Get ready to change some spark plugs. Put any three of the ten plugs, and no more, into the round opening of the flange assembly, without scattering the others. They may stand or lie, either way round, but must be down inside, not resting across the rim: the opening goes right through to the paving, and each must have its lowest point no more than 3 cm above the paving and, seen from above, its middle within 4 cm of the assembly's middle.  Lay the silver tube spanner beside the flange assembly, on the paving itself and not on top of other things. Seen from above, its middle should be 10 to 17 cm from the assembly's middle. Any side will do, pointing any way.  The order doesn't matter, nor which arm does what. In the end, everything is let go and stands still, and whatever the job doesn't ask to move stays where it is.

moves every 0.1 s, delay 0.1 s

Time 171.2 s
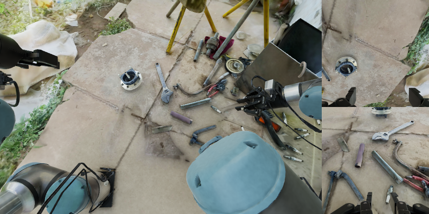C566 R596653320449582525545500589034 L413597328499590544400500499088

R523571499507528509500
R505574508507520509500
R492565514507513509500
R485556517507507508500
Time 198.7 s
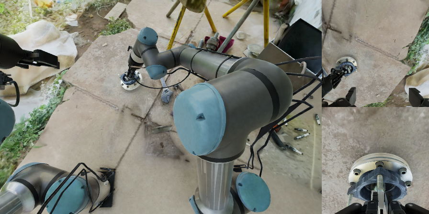C566 R460677379460591509476499403024 L413597328499590544400500499088

R502501500
hold
hold
hold
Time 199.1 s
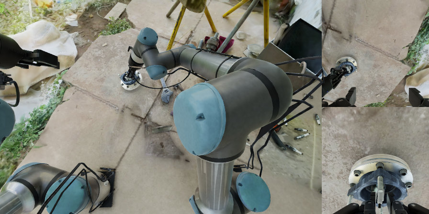C566 R461677379460591509476499403023 L413597328499590544400500499088

hold
R497492501
R494484502
R489468503
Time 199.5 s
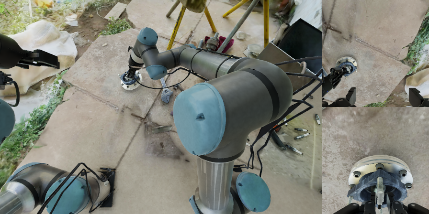C566 R461676379461592508476499403023 L413597328499590544400500499088

R485453504
R501441497500497498500
R519434490499494496500
R548447480499491493505
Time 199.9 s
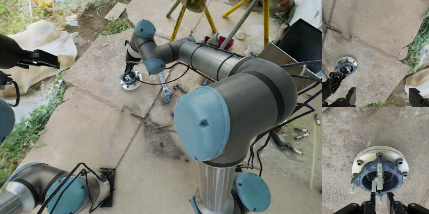C566 R459666379462592508477499403023 L413597328499590544400500499088

R571461472499488491505
R588476466499486490508
R599487461499485489508
R604492459499485488507
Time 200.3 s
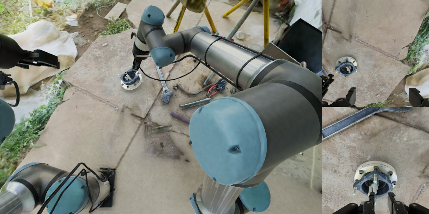C566 R480657372469595503489499401029 L413597328499590544400500499088

R606495458499485488505
R607496458500484488506
R607497457500484488505
R607497458501484488506
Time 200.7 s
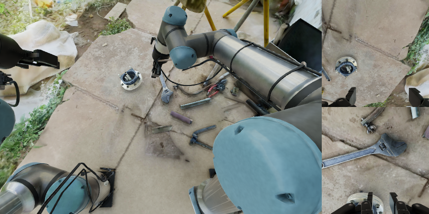C566 R506655362479598499502499400034 L413597328499590544400500499088

R607497458501484488505
R607500458501484488506
R606502458502484488505
R601515460502485488506
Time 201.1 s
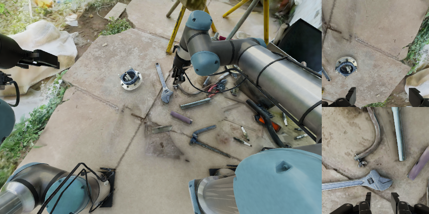C566 R528655354488599498513500401038 L413597328499590544400500499088

R595526462502486489505
R578541469502489491500
R562551475502491493500
R543554482502494495500
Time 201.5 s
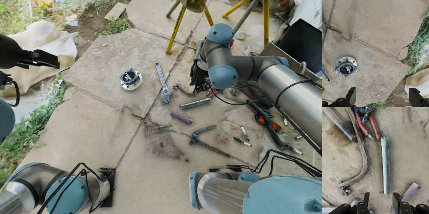C566 R551664345498600499525500403043 L413597328499590544400500499088

R528553488501496497500
R517544493501497498500
R509537496
R505525497
